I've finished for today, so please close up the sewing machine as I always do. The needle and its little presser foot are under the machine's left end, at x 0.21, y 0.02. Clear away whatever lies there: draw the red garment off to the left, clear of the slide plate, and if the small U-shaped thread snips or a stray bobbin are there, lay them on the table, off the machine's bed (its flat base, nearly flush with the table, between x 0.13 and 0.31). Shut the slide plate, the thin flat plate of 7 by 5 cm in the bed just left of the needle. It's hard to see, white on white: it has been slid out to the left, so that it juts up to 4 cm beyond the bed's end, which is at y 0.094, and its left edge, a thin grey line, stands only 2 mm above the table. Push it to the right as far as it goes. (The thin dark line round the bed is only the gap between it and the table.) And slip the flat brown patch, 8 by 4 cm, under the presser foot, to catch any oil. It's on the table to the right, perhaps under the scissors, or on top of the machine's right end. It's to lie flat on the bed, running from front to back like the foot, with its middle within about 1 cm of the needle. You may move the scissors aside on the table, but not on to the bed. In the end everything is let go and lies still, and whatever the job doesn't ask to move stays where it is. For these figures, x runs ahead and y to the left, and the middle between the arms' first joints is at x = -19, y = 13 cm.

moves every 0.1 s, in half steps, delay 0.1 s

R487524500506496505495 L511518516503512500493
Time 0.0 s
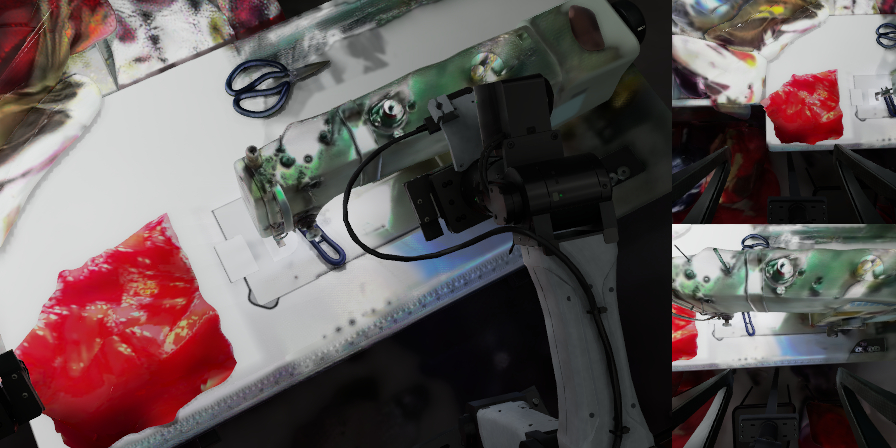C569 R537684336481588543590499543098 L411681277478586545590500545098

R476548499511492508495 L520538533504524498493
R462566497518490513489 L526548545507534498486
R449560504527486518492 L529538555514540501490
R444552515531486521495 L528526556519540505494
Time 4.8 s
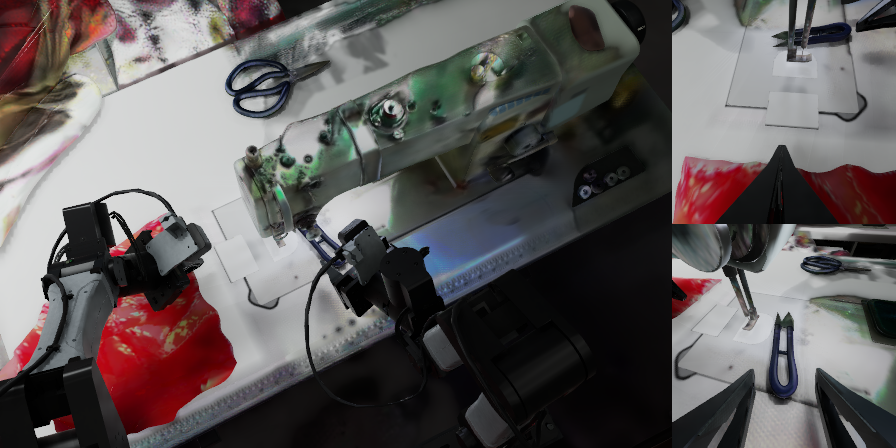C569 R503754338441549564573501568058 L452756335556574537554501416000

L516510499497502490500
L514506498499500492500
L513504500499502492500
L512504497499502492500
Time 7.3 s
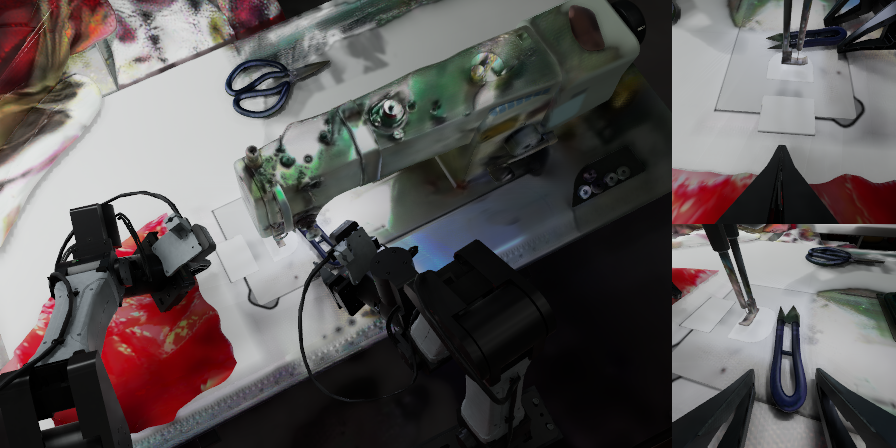C569 R500759340440549563572500569058 L454757335560572535553497415000

R503506500499504502495
R503506500499502502495
R503504500500502500492
R501502498500502500492
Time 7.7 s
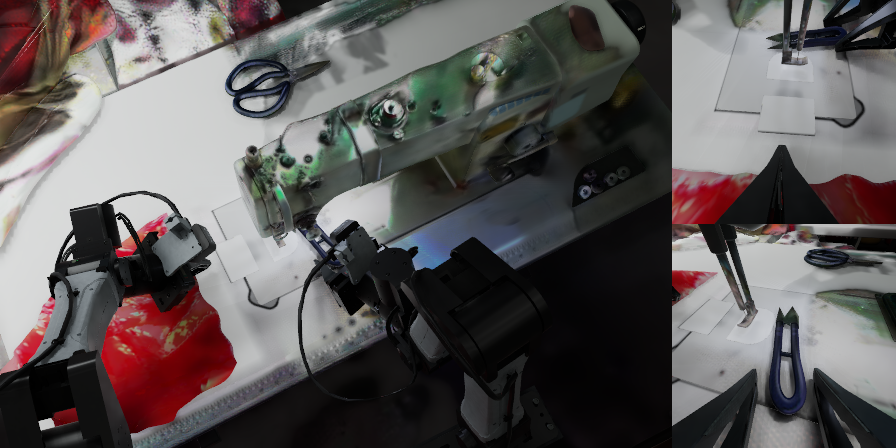C569 R500759340440548564573501568051 L454757335560572535553497415000

R501502498498500499492
R502504497498500499492
R502504497498500499492
R502504497498500499492
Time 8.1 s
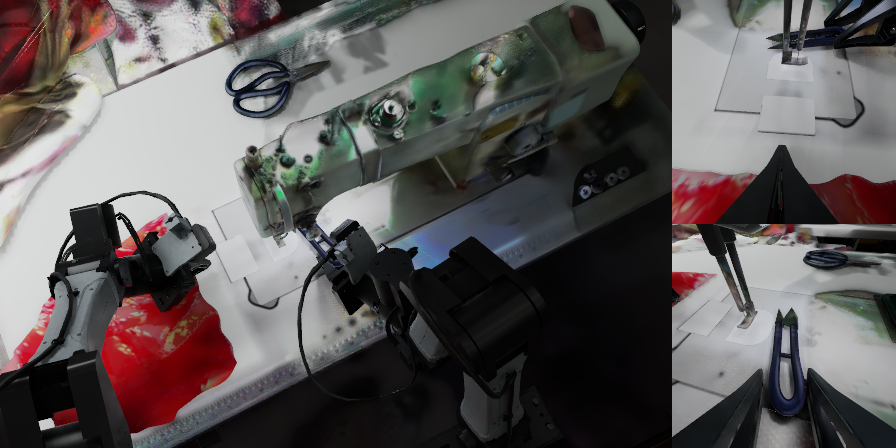C569 R500759340440548564573501568039 L454757335560572535553497415000

R502504497498500499492
R502504497498500499492
R502504497498500499492
R502504497498500499495
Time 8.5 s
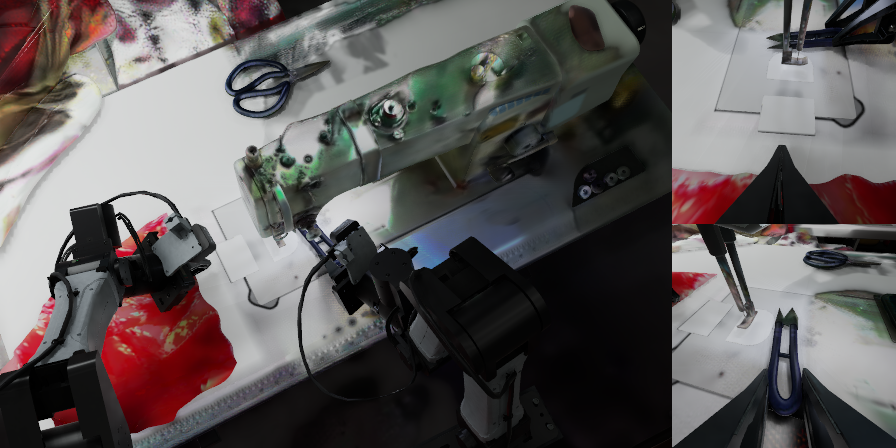C569 R500759340440548564573501568032 L454757335560572535553497415000

R502504497498500499495
R502504497498500499506
R502504497
R502504497
R501504498
R501504498
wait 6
R511484488
R519466479498502499500
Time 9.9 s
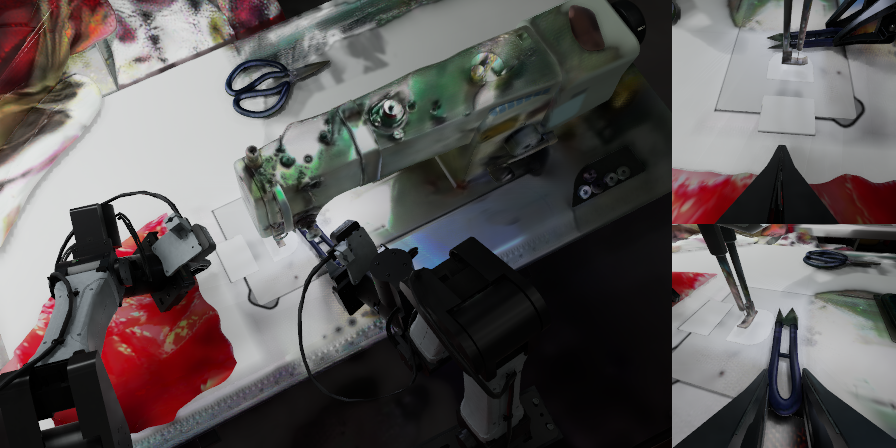C569 R501759340440548564573501568032 L454757335560572535553497415000

R527462475498514499500
R525460484502524501500
R524474491502536501500
R529484492502544501500
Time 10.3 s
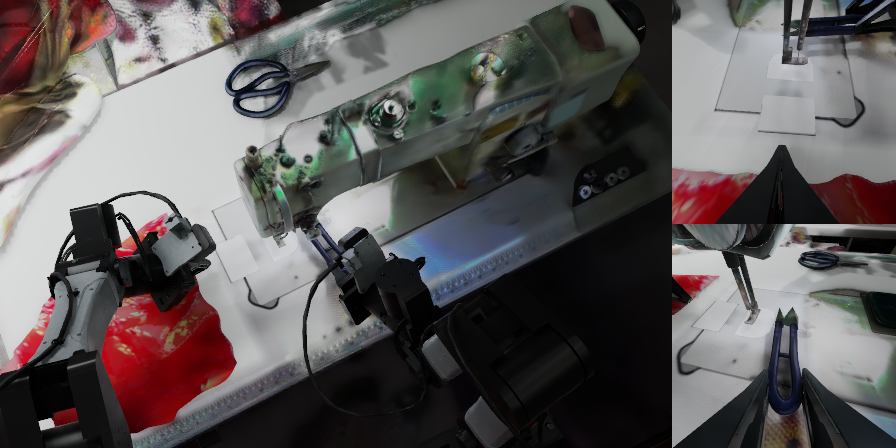C569 R504755335446551567578500563032 L453757335560572535553497415000

R533484500505554504500
R536480505506560505500
R539476512508564506500
R542472511510566507500
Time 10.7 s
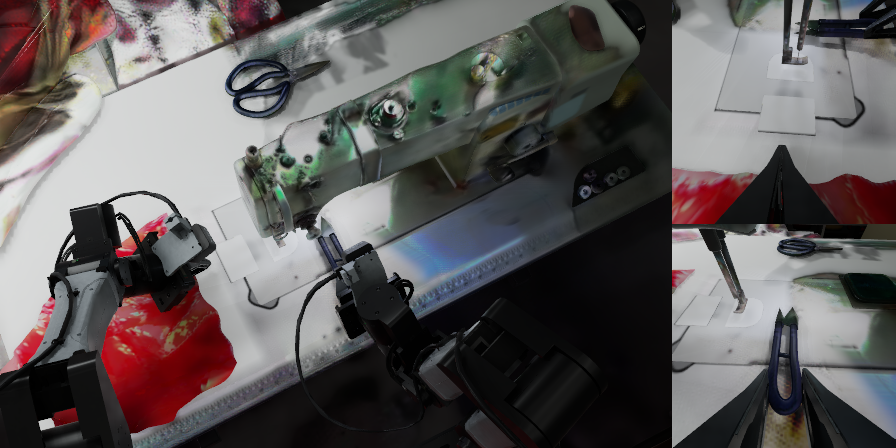C569 R508756331463554576589498545032 L453757335560572535553497415000

R542472511511568508500
R536470512512568507500
R536470512514568508500
R538470509512568507500
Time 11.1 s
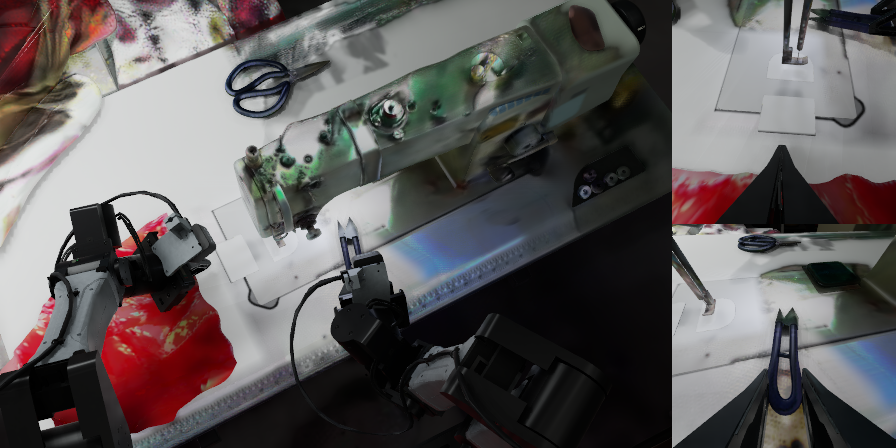C569 R512756330485553583598496519032 L453757335560572535553497415000

R542474504512568507500
R544478498511568506500
R545484494510568503500
R550488490508566499500
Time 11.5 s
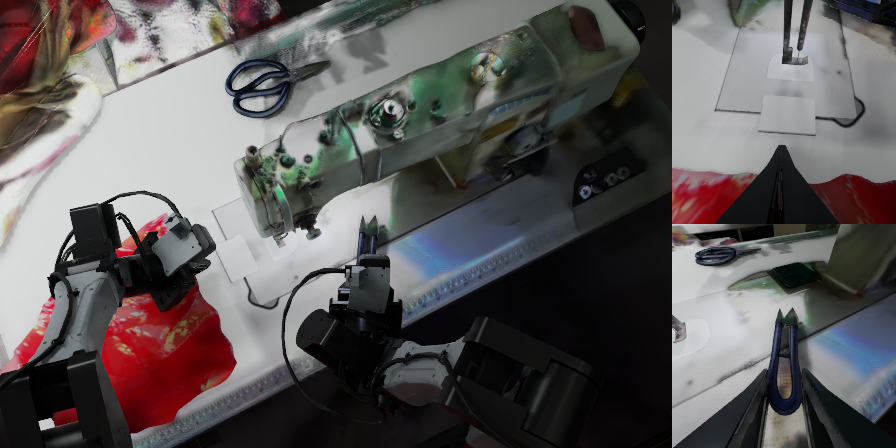C569 R515754330509552585599499490032 L453757335560572535553497415000

R551488489508564499500
R552486484510562497500
R550486483510558497500
R549486482511554496500
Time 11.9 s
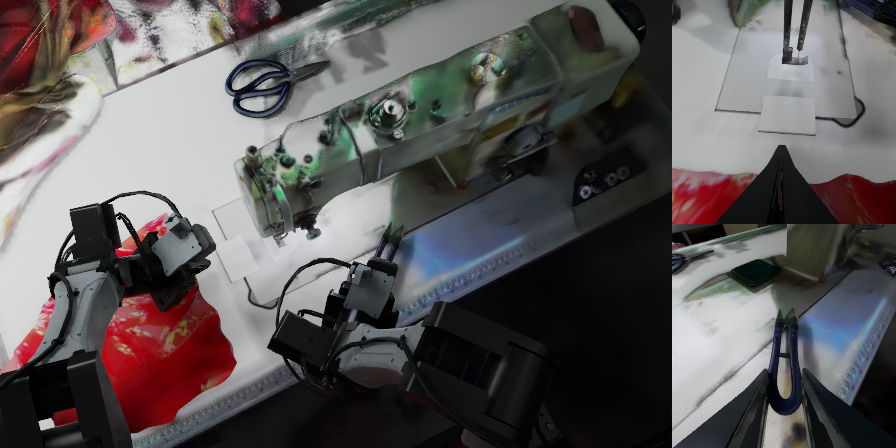C569 R520755328536553577591499458032 L453757335560572535553497415000

R545490484511548496500
R538496486510540493500
R529494492509528494500
R521496496508516496500
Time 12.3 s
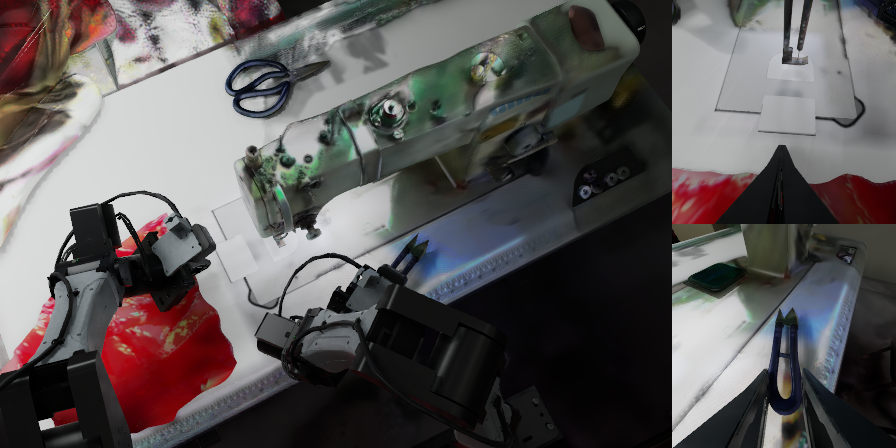C569 R524757326550550570582499442032 L453757335560572535553497415000

R513498500505508496500
R507504500504504495500
R504508501502502494500
R503510502
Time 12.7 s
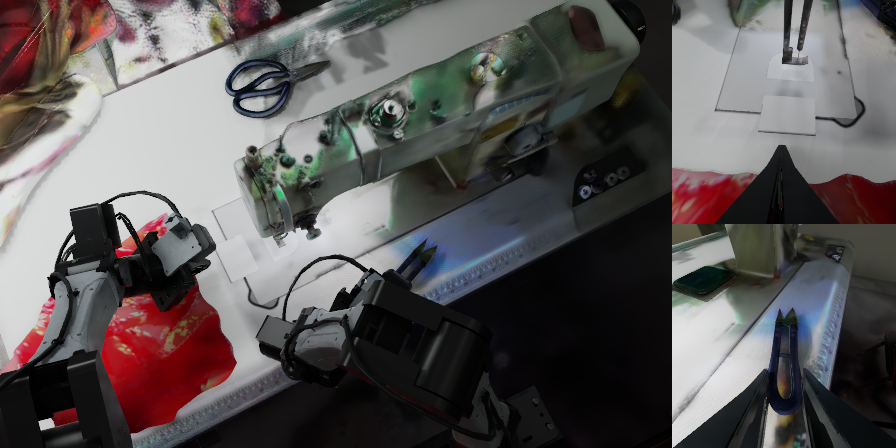C569 R526759325553549569579499439032 L453757335560572535553497415000

R499508504
R499504504
R499500504
R499500504
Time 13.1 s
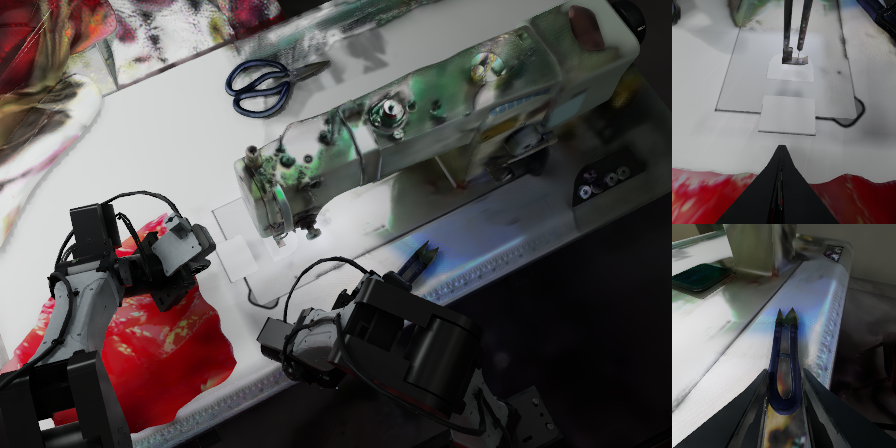C569 R526759325554549569579499439032 L453757335560572535553497415000

R499500504
hold
hold
hold
hold
